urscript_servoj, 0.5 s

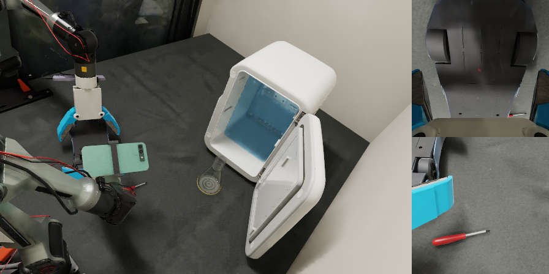R joints -25 73 -19 66 68 3, 165 -144 70, 12 75 -66, 99 -13 2, 157. L joints 16 101 -85 -11 69 2, 184 -1 43, -4 -25 -97, 99 -12 -1, 157. Camera 14 -653 786, 52 50 -69, 83 -50 27
servoj([-0.4340, 1.2713, -0.3398, 1.1494, 1.1901, 0.0558]) # right
rq_move(0) # right
servoj([0.2794, 1.7553, -1.4889, -0.1881, 1.1980, 0.0278]) # left
rq_move(0) # left

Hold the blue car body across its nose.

servoj([-0.4522, 1.3680, -0.2874, 1.1919, 1.1572, -0.0818]) # right
servoj([0.2510, 1.7777, -1.5027, -0.1421, 1.2054, -0.0058]) # left
